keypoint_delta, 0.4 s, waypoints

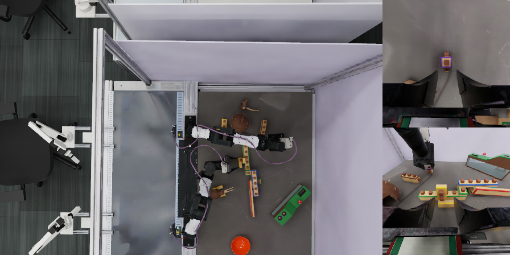R 226 1922 -171, 100 1 9, 9 0 -100, 51. L 471 1956 -45, 70 71 8, 11 0 -99, 48. Camera 2009, -3 100 2, 100 3 0

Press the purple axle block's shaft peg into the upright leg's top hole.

R508498504499500507501499498 L500500500500501496499501504
